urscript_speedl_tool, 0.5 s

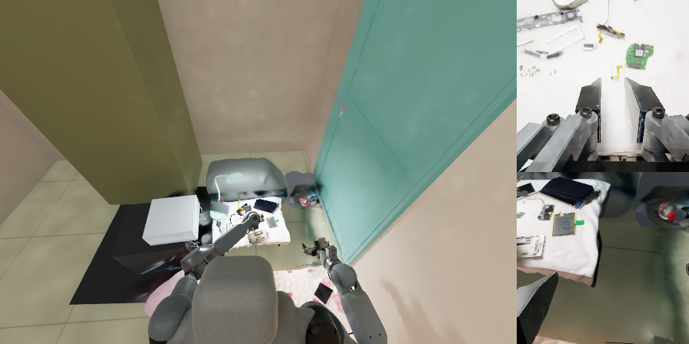R 293 1087 489, -22 58 78, 96 -1 27, 101. L -64 1264 690, -11 90 41, 96 0 26, 19. Camera 1297, 0 73 68, 100 0 0

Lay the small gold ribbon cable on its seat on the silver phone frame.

speedl(in_tool([0.000, 0.000, 0.000, 0.00, 0.00, 0.00]), a=5) # right
rq_move(0) # right
speedl(in_tool([-0.005, 0.006, 0.021, 0.00, 0.00, 0.00]), a=5) # left
rq_move(210) # left
